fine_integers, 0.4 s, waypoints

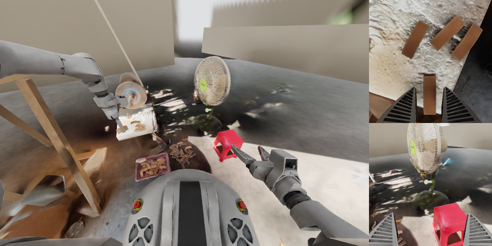R 341 -275 554, 93 -2 -38, -3 -100 -1, 119. L 526 435 499, 0 0 -100, -75 -66 0, 46. Base. Camera 46 25 978, 74 0 -67, 0 -100 0
34127,-27519,55423,26040,-463,17532,11891,52618,43539,49917,28648,-12876,-6,4551,0,0,0

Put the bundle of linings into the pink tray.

34129,-27518,55442,26044,-466,17524,11891,52608,43537,49918,28641,-12875,-24,0,-7,6,5
